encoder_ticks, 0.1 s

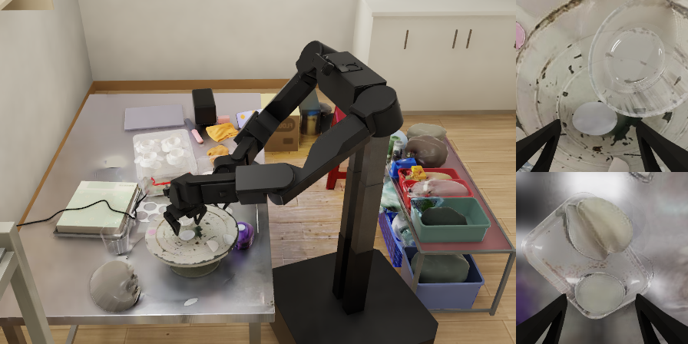R joints -31 19 58 -85 -40 -63 81, 414 -132 35, 8 -2 -100, -21 -98 0, 69. L joints 66 -9 -65 36 53 -44 -77, 587 87 153, 1 -5 -100, -93 -37 1, 76. Camera 835 1418 1278, -29 -77 -56, -94 35 0
1692,2263,2711,1085,1595,1334,2966,69,2802,1950,1303,2453,2654,1549,1172,76

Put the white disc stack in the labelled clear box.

1695,2261,2711,1093,1590,1339,2958,70,2801,1946,1298,2449,2647,1553,1178,77
